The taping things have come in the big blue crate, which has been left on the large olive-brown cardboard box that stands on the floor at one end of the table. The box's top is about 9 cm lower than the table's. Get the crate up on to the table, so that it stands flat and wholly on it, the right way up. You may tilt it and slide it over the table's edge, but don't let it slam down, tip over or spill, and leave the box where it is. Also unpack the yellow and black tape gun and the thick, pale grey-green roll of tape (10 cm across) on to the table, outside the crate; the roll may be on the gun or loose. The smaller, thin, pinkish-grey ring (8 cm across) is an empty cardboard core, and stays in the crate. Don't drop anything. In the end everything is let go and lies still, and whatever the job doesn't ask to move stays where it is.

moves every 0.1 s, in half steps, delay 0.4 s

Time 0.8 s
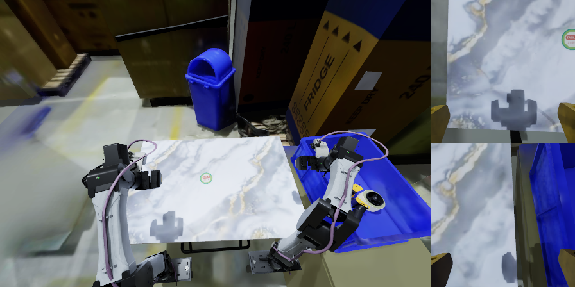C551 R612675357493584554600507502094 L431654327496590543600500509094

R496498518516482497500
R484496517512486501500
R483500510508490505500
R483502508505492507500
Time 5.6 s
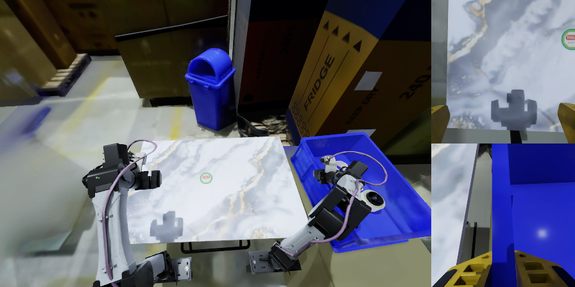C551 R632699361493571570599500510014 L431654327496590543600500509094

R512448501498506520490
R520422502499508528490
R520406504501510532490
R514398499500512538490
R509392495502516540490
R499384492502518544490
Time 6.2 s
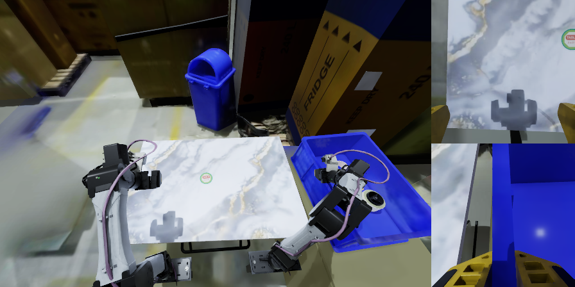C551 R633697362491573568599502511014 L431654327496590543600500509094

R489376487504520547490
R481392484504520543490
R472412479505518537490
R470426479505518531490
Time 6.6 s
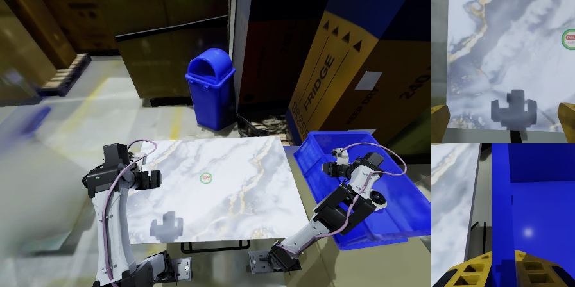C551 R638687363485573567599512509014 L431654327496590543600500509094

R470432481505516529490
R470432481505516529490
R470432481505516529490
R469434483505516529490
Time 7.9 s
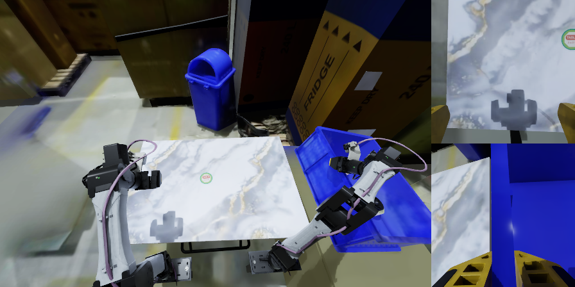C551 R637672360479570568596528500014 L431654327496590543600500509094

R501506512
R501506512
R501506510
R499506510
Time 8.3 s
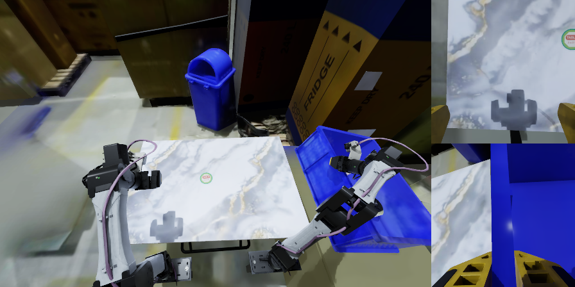C551 R637672360480570568596529499014 L431654328496590543600500509094

R497506508
R497504506
R497504506504496502490
R498502504
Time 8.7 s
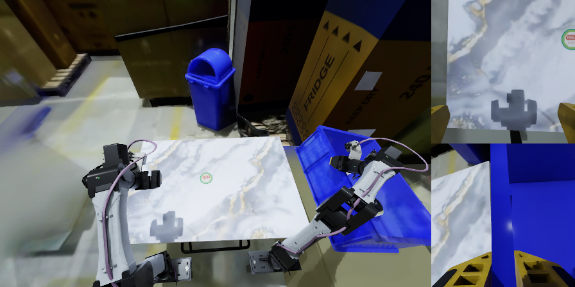C551 R637672361480570569596529498014 L431654328496590543600500509094

R496502504
R496502504502496502490
R496502504
R498502504
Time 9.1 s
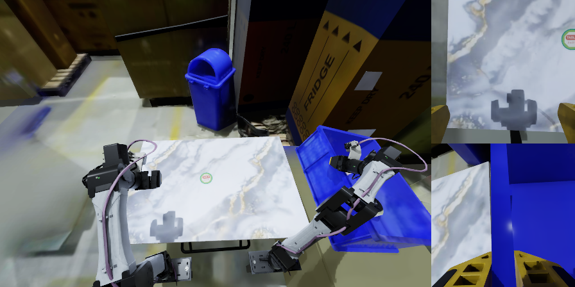C551 R637672361480570569596529498014 L431654328496590543600500509094

R497502506
R498502504
R497502506
R497502506
R483492510503496506490
R466482517503496508490
R443480525503496510490
R425478529503498510490
R398478537503498510490
R376476537503496510490
R387470528503494512490
R373464524503492514490
R363464523503490514490
R380468517503490512490
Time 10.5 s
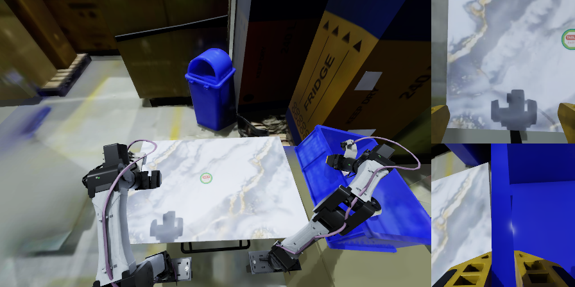C551 R634674364483570569596527496014 L431654328496590543600500509094

R374466518503490512490
R368468518503490512490
R386474514503492510490
R382462515505492514490
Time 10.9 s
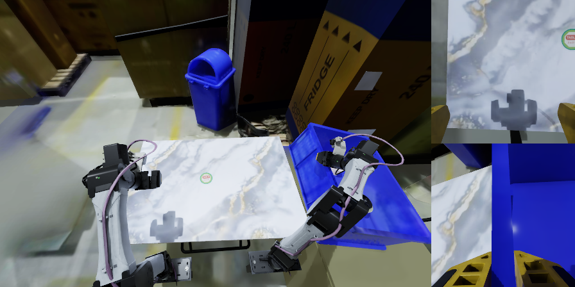C551 R623674369483570570596528495015 L431654328496590543600500509094

R376454519504492516490
R394458514505492514490
R386452514504492518490
R378444515504492520490
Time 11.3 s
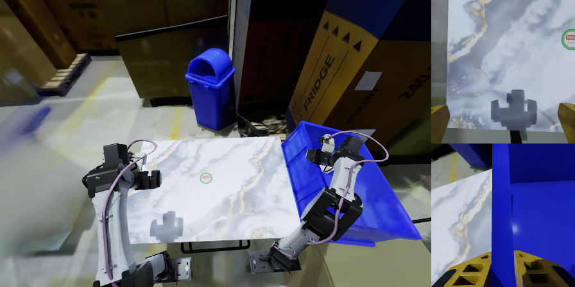C551 R612673372482570569596529495015 L431654328496590543600500509094

R395450510504492518490
R383452509505490513490
R377454507503490508490
R367468506504492496490
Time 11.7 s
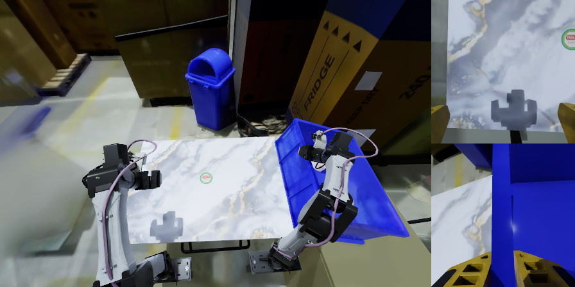C551 R604670375480569569595532495015 L431654328496590543600500509094

R361480503503492484490
R392482500505492484490
R397496506506492480490
R393512510502492474490
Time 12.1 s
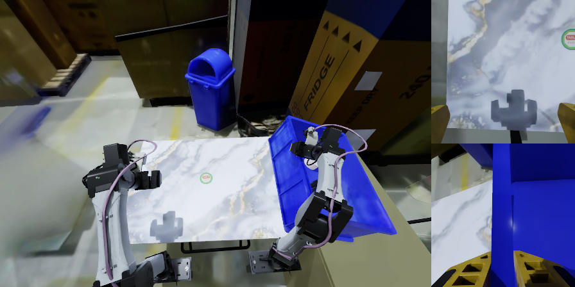C551 R592668378478570568594535495015 L431654328496590543600500509094

R403514507502492476490
R397520506502490474490
R393530506503488470490
R409528506502488474490
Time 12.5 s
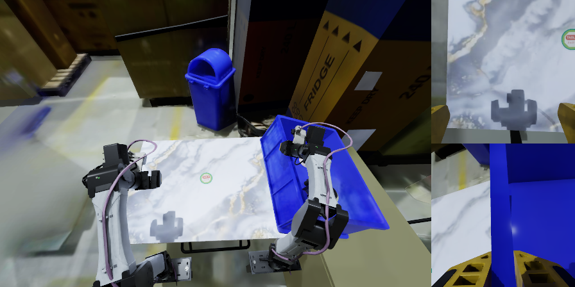C551 R581668378484571568596527494015 L431654328496590543600500509094

R405536507501488472490
R403546507501488470490
R415544506501488472490
R411528512506488478490
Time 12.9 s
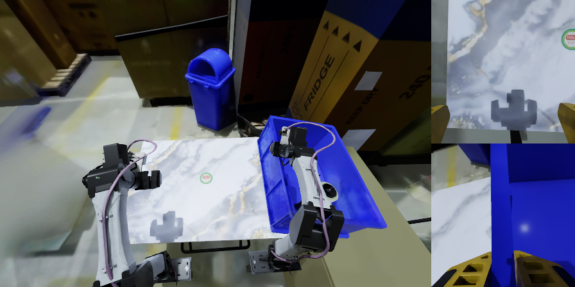C551 R572671379491573568598517494015 L431654328496590543600500509094

R406510521511488485490
R399492533517490492490
R392476542522490496490
R414474544524492498490
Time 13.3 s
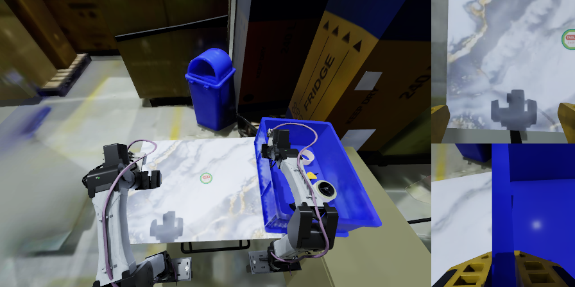C551 R563675379499574567600507495014 L431654328496590543600500509094

R413460554530494501490
R408444562534496505490
R418444563536496505490
R402432561537494509490
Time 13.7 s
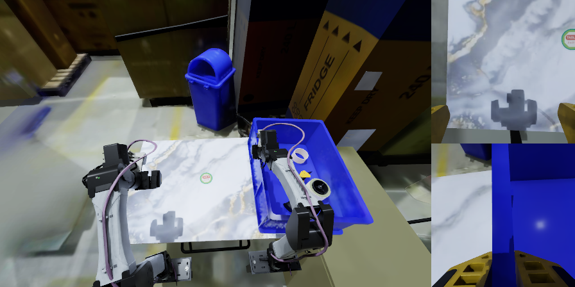C551 R552675379499574567600504498014 L431654328496590543600500509094

R390422560539494512490
R402424561539494512490
R390424558539494514490
R382422555539494514490
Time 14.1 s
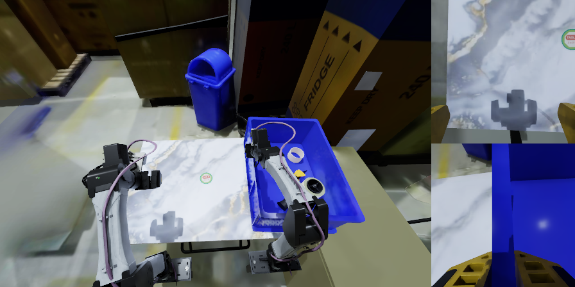C551 R545675381499574567600504497015 L431654328496590543600500509094

R398424557541498514490
R387424554541498514490
R383422551541498516490
R397420555541500516490
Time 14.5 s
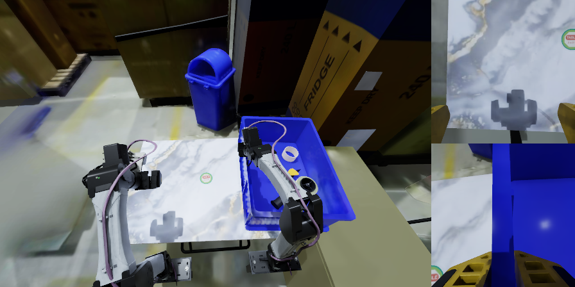C551 R535675383497575566600505498015 L431654328496590543600500509094

R426430543535500513490
R457438534529500509490
R471438535529502509490
R481444530527502509490
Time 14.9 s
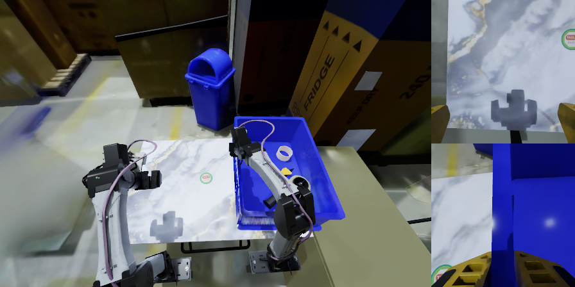C551 R526676383497576565600505500015 L431654328496590543600500509094

R487450527524502506490
R492456523522502504490
R496458520520502504490
R500462518518502502490
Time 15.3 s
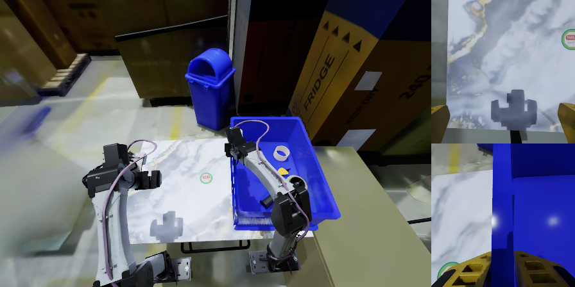C551 R522676382496577564600505501016 L431654328496590543600500509094

R503466514516502501490
R505468511514500501490
R507472507512500499490
R507472507512500499490
R507472507512500499490
R507472507512502499490
R507472507512502499490
R507472507512502499490
R507472507512502499490
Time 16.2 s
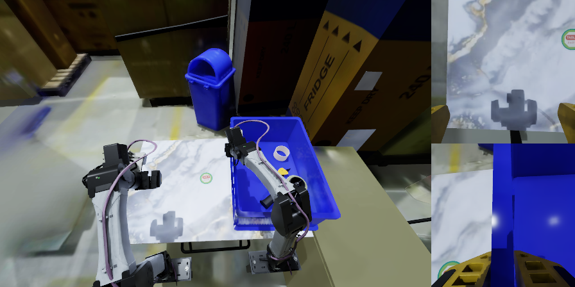C551 R522676382495577564600505501016 L431654328496590543600500509094

R507472507512502499490
R505474509512502497490
R505478509512502497490
R503480510512502497490
R505480513512502497490
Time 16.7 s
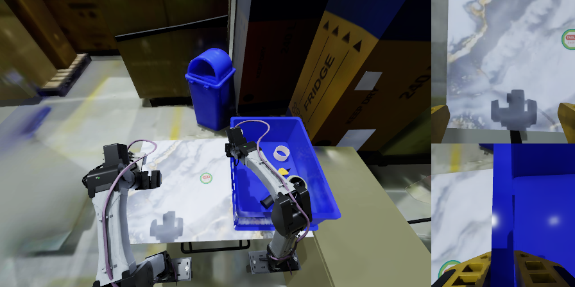C551 R523676382495577564600506502016 L431654328496590543600500509094

R504480516512504497490
R504480516512504497490
R504480516512504497490
R506482517510504497490
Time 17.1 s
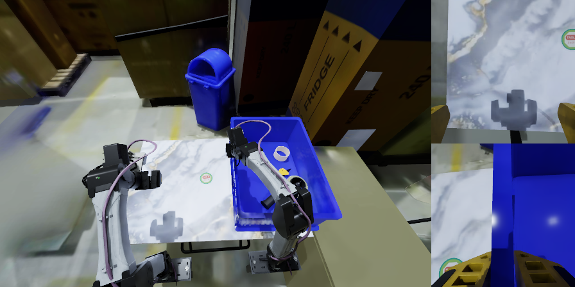C551 R523676381494577564600506502016 L431654328496590543600500509094

R506482517510504497490
R504482516510504497490
R504482516510504497490
R485474511510504501490
R465464507510502505490
R443464505510502505490
R421462503507498509490
R397470505507494511490
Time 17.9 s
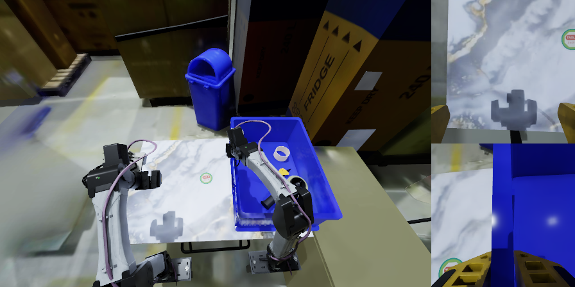C551 R523675381495577564600505501016 L431654328496590543600500509094

R385478507505494511490
R390486512505496509490
R402490515505498509490
R420490513507498509490
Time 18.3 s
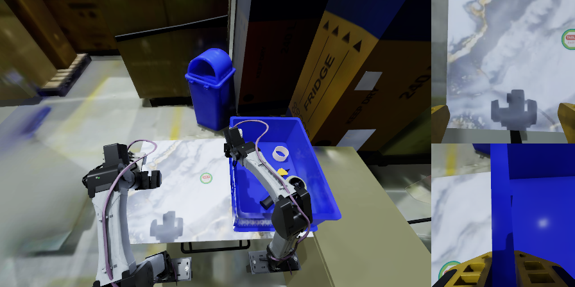C551 R520673380499576565600503499014 L431654328496590543600500509094

R437496510505496507490
R449502511506498505490
R453504514506498505490
R457502514508498505490
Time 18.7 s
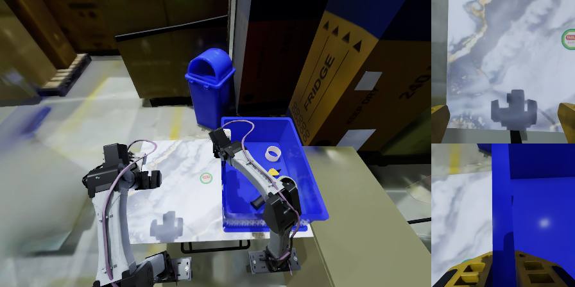C551 R508674380500576565600501500014 L431654328496590543600500509094

R457502514508498505490
R459502512508498505490
R457508512506498505490
R457512512506498503490
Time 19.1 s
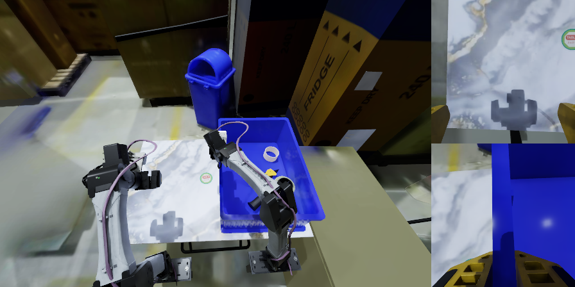C551 R506676380501576565600499500014 L431654328496590543600500509094

R457514512506498503490
R461508512506498505490
R463506513506498505490
R463506513506496505490
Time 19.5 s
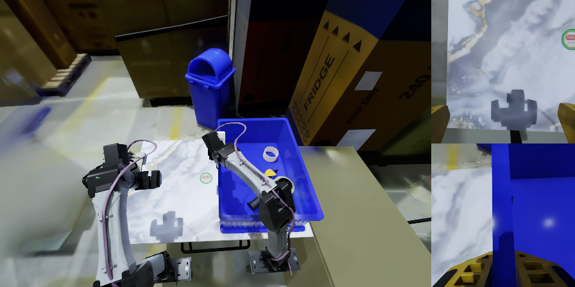C551 R505678380502576565600497500014 L431654328496590543600500509094

R463506513506496505490
R463506513506498505490
R463506513506496505490
R465506513506498505490
R469504511506498505490
R477504512504498504490
R485504511504498504490
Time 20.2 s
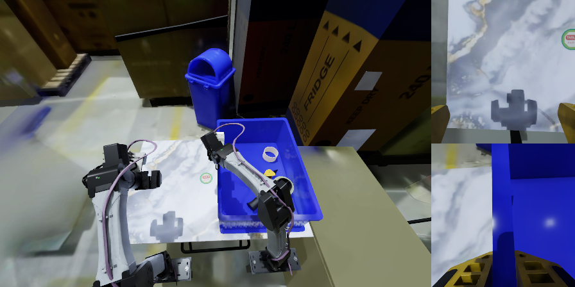C551 R504678380503575566600496500014 L431654328496590543600500509094

R491504509
R493504507
R491504507
R493504507
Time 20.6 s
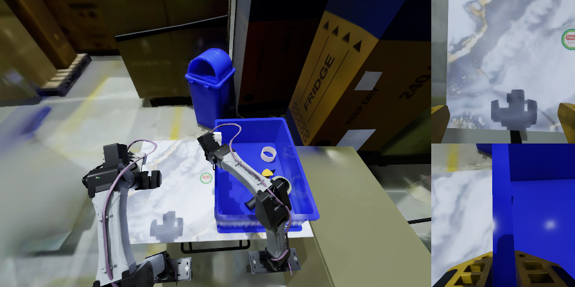C551 R501678380503574567600496499014 L431654328496590543600500509094

R493504507
R491504507
R493504507
R491504507
R493504507
R493504507
R493504507
R495500506502498504540 L473502485502486500500
R499494506502498504540 L446502471504472502500
R510498499498498496540 L446502471504472502500
R538498479488500477534 L441496466506468503500
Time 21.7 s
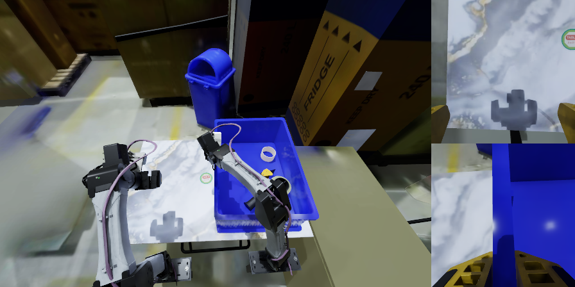C551 R500678380503574567600497500014 L431654328496590543600500509094

R543484472484498472527 L435496466508464503500
R553490465481500466511 L442498471506466503500
R564488458476502458500 L441498468506466503500
R569488450472504453500 L435498466508464503500
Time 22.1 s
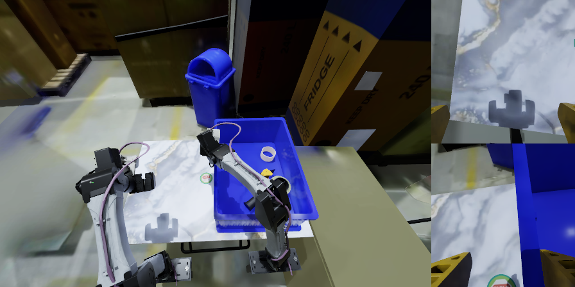C551 R493673385489567574599514501075 L424655324490590542598501521094

R575502449470504451500 L441498468506466503500
R590516440465500445500 L441498468508466503500
R607532434458496438500 L437496468508464505500
R606538438460496438500 L444498471508468505500
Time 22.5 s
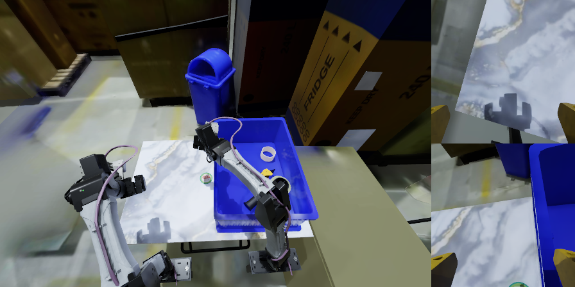C551 R490661386483561577598521504085 L415655319483589541593501536094

R623560435458484432500 L439496468508466505500
R618582441458488434500 L460494480506476503500
R612580442460492436500 L473494487506484503500
R621564431464484438500 L465498485504478502500
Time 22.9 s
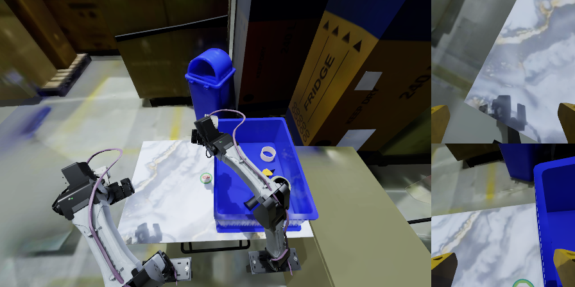C551 R489649384480561577597522508085 L403656313473588538583501555094

R619554431465484443500 L463498483504478502500
R634558420464474438500 L442500471506468503500
R625544431469482445500 L456502480504476502500
R632550424465476441500 L442504477504470502500
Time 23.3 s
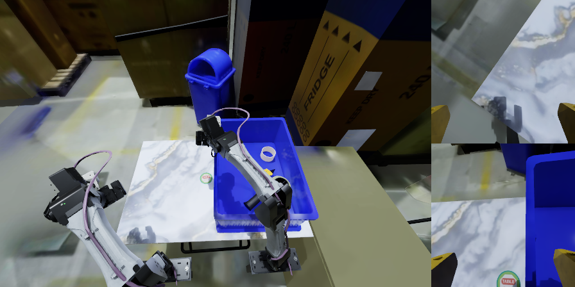C551 R494655384482567572598514512085 L398656310469587537578501563094

R615548426467478445500 L453506484504476500500
R630560418461470440500 L463506487502480500500
R618556421463476444500 L482502496502490500500
R631560412459470442500 L492500501
